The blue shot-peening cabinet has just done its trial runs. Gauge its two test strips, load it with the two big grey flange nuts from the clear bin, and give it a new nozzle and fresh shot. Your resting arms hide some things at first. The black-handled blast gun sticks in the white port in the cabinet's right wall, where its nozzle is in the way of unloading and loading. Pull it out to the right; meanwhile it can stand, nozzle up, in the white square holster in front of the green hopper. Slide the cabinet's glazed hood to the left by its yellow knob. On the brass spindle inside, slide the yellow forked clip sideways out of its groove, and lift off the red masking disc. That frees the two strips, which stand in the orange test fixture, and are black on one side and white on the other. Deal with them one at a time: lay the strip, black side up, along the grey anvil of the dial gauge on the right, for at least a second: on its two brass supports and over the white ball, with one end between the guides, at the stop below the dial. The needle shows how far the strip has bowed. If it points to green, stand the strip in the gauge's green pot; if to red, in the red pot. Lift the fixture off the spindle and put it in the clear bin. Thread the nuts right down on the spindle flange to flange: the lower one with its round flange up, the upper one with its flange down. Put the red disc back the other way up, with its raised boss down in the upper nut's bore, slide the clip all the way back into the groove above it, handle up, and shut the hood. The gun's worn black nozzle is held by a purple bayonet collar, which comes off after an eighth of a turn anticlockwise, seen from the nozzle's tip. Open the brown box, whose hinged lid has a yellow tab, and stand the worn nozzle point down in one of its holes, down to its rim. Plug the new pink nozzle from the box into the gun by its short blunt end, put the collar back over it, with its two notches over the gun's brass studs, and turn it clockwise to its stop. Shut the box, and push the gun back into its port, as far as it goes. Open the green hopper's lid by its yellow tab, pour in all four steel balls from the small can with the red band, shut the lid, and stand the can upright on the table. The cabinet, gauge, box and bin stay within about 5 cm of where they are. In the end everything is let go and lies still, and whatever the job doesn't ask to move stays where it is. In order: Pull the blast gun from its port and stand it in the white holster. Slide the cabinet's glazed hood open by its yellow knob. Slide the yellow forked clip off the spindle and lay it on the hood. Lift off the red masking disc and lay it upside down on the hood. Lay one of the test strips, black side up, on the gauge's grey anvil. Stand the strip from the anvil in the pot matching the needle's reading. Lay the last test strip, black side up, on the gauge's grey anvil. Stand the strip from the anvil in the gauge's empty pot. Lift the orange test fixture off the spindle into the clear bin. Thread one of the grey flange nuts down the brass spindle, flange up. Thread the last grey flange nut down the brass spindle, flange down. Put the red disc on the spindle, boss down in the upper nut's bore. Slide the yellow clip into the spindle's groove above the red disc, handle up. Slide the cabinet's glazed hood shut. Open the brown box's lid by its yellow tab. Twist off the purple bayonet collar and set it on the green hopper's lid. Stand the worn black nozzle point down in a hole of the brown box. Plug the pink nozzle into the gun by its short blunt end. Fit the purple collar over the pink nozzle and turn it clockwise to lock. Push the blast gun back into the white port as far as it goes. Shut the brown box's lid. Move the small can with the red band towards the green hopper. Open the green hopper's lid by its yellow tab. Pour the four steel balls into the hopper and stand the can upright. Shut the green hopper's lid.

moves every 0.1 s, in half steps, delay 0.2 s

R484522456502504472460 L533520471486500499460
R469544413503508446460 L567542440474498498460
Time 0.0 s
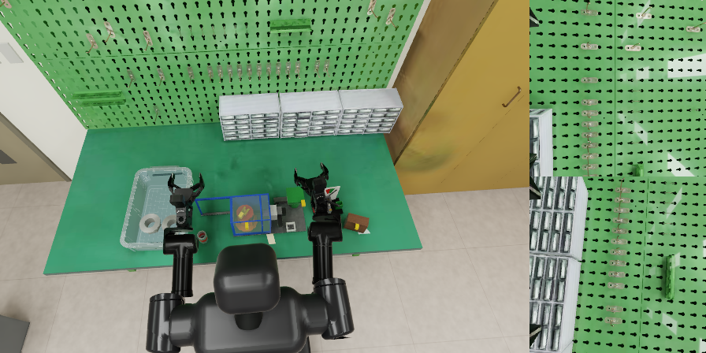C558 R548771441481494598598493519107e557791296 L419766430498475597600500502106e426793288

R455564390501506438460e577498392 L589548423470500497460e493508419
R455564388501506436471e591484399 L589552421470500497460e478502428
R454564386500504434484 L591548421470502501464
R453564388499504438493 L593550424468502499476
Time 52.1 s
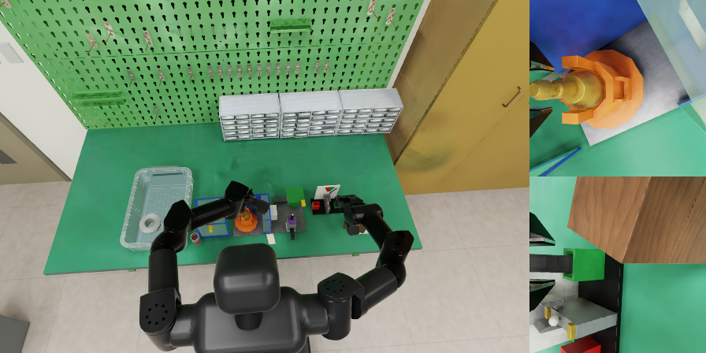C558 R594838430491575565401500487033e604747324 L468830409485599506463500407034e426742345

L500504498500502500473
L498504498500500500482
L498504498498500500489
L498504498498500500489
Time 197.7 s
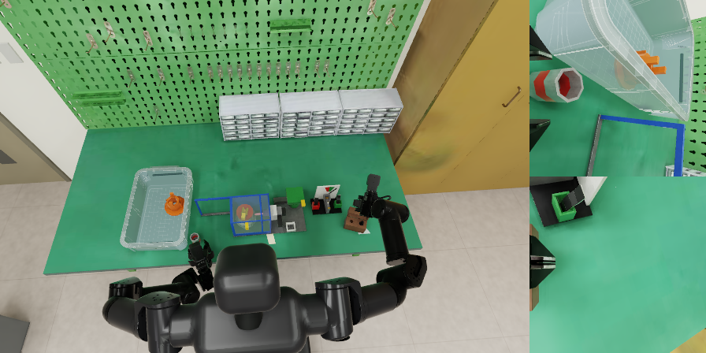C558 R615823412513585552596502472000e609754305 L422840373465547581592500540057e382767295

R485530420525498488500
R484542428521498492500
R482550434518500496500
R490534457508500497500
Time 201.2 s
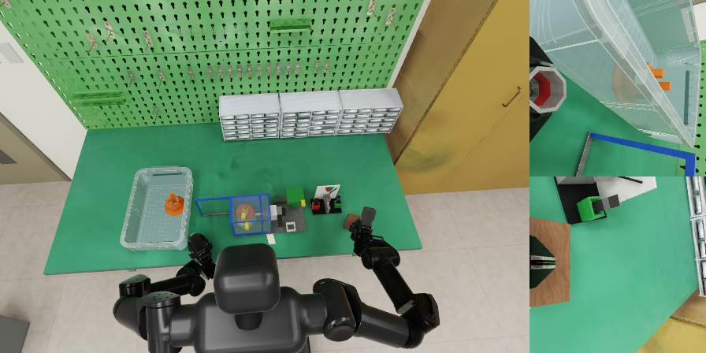C558 R610827394520567572596501472008e612757276 L417845382454548575585501552040e388773298

R400496520523514538508 L603472467500536498490
R381520528522516544500 L622482462500542498490
R380508538526516544500 L625486467500540500490
R380508538528516545500e400600493 L630490481500538500490e524522500
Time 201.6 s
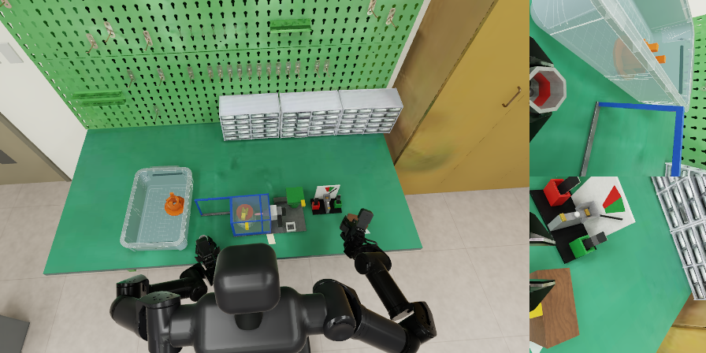C558 R592823396512560579590527466033e606764272 L434839376470548582594501534040e388772297

R382512536526516544500e388594496 L635492493502536498490e534528505
R381512536526516546500 L628496505502528496490
R381510536526516544500 L629498513500526498490
R381512534524514544500 L631496519500526500490
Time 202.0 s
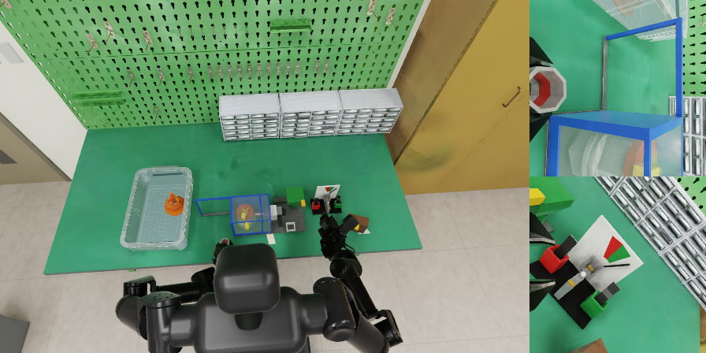C558 R569824403505545589572560466033e586781271 L461838374491548587600500510040e394776300

R381512536524514544500 L631494521502526500490
R430508524514510525500 L631496521502526500490
R471504510503502508500 L629498521502526500490
R504494504e529494515 L629496521502526498490
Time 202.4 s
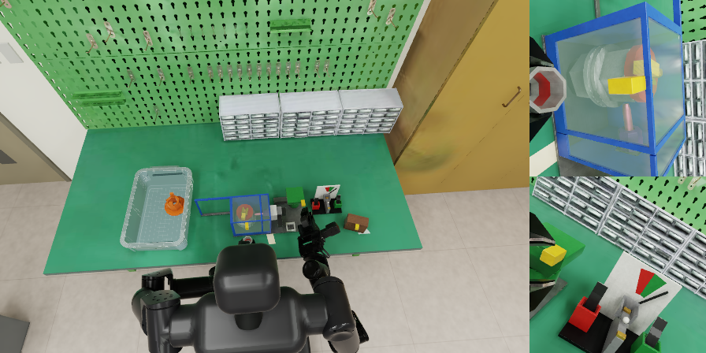C558 R547828409502533594550581470033e568790273 L488838377508548587600501491040e406780307

R504496502e535492515 L629496519502526498490
R498498504 L595520516502520500490
R498498504 L559544511502512500490
L522540506e533516485
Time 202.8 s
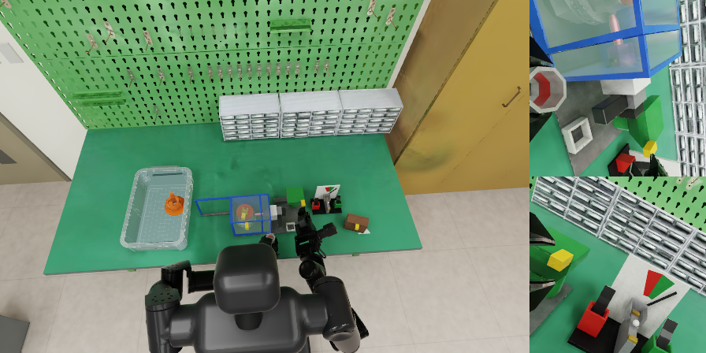C558 R548827409502532595550581471033e569790275 L513840380524547585596499473040e420782312

Re525494512 L508524499e515514483
Re523494512 L500510500
hold
L502500500500500500521
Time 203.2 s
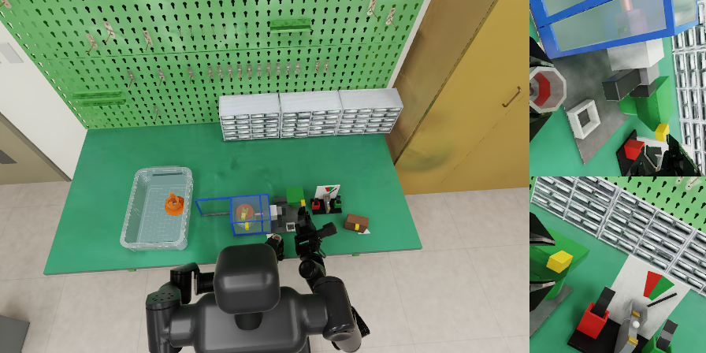C558 R548827409502532595550582471033e570790276 L515846381525547585596500471040e425784311

L502500500500500500521
L502500500500500500516
hold
hold
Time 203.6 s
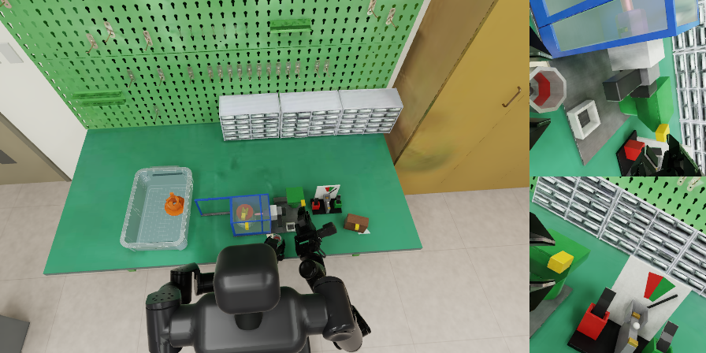C558 R548827409502532595550582471033e570790276 L515846381525547585596500471059e426784311

hold
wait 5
R501512534 L485476459
R502522566 L473452417
R499512560 L440450427498500500500
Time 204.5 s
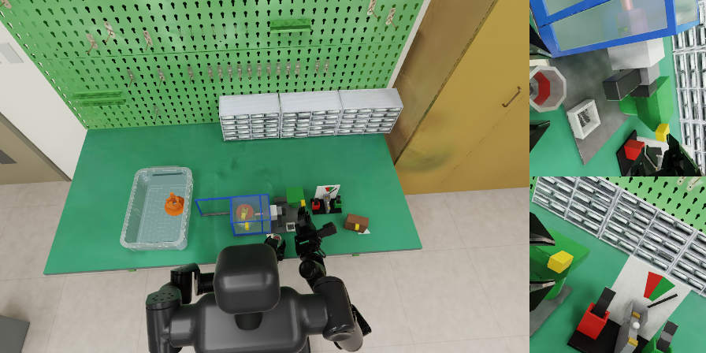C558 R548828411503532595550581471033e570790279 L514843379524546585596501472059e422784310

R497504538 L411454456498498498500
R489482515491490485500 L387458486500494500500
R482458502481478468500e572474524 L386458496
R478438502481470460500e588464532 L384458500500494500500
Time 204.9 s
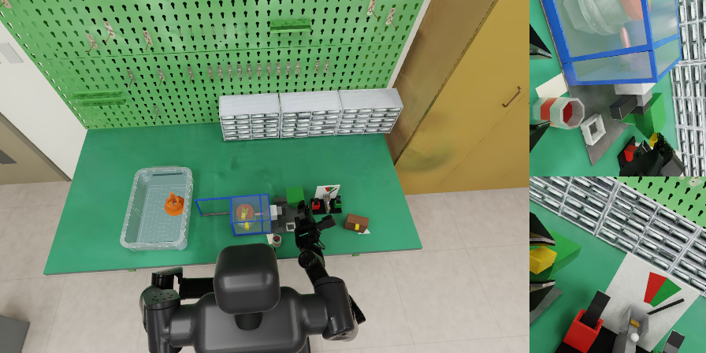C558 R548830419502536593554578469033e571789287 L497834368523547585596500474059e405779306

R470438503483468458500 L382458500500492500500
R458444502483466460500 L384458498500494500500
R452450502483464462500 L384458500500494500500
R450460502483464462500 L382458500500494500500
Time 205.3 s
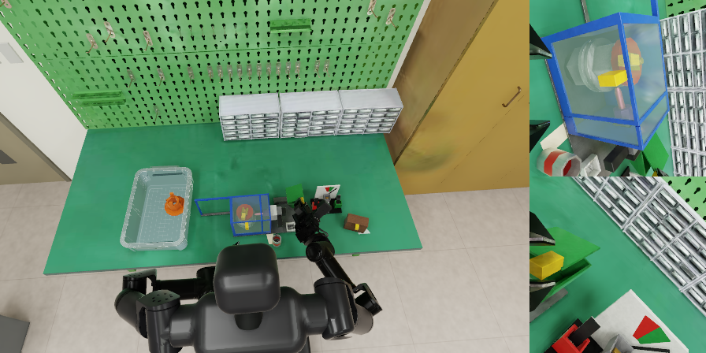C558 R542821419495551586580553473034e584783295 L474826368519547586597501478059e386768300

R446466501485462463500 L384458500500494500500
R442474501485460465500 L430474500
R442482503485460467500 L478488502
R443492505487460467500 L502496500
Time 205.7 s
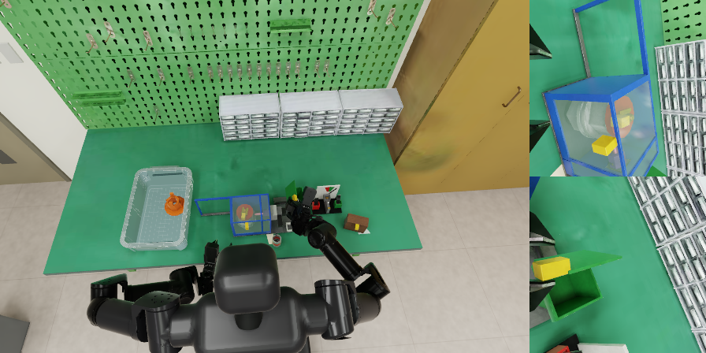C558 R531817417489565575596526492034e589776308 L453820368516548586598501481059e373756293

R446502503487458467500
R465498505494474481500
R485490509500494496500
hold
